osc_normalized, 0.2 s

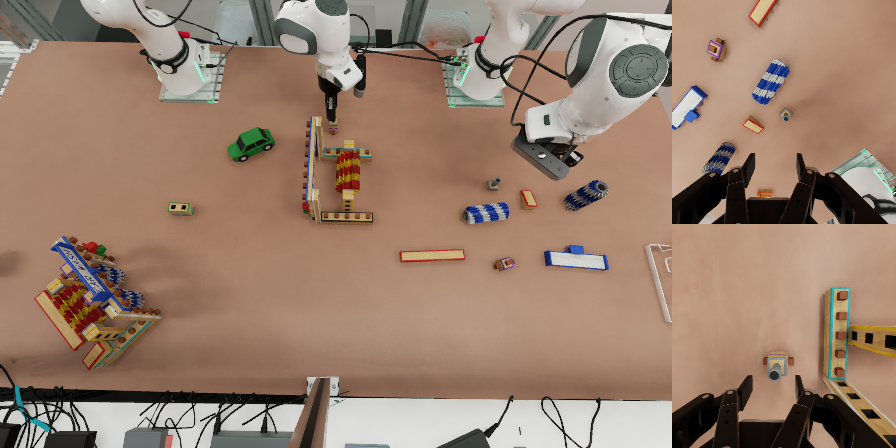R 175 4 99, 0 0 -100, 100 -2 0, 57. L 421 514 250, -18 19 -97, -72 -69 0, 57. Camera 839 24 935, -32 0 -95, -1 100 0

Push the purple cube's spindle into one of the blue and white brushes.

[0.001, 0.001, -0.055, 0.000, 0.000, 0.000, -0.30, 0.000, 0.000, 0.000, 0.000, 0.000, 0.000, -0.30]
